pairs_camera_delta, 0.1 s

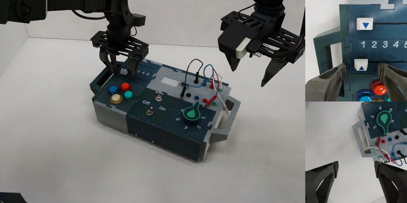R 198 -57 563, 2 68 73, -70 -51 50, 63. L -84 -87 776, 2 67 74, 90 31 -30, 45. Camera 617, -2 -68 -74

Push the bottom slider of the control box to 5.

R: position x=+0 y=+0 z=+0 grip=+1 | L: position x=+1 y=+0 z=+5 rotation rx=-0.3 ry=+0.3 rz=+0.0 grip=+1
